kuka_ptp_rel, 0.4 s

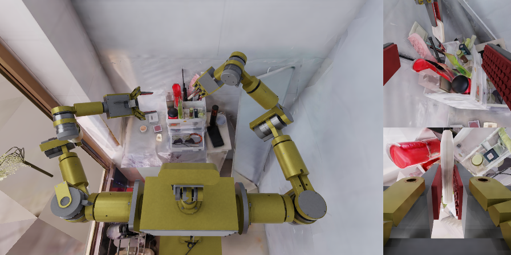R joints -3 100 -141 68 63 -96 -72, 546 -20 417, 27 42 -87, -57 -65 -50, 10. L joints 1 59 100 115 83 105 12, 428 167 496, 46 -76 -46, -83 -17 -54, 74. Camera -125 -7 1242, 50 0 -87, 1 -100 0

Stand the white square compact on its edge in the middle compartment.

R: PTP_REL {A1 5.07, A2 8.08, A3 -4.70, A4 -21.03, A5 0.34, A6 0.96, A7 21.52}
R: GRIP(4.7)
L: PTP_REL {A1 -0.60, A2 -3.22, A3 -3.96, A4 -0.09, A5 -4.87, A6 2.46, A7 -0.42}
L: GRIP(74.5)
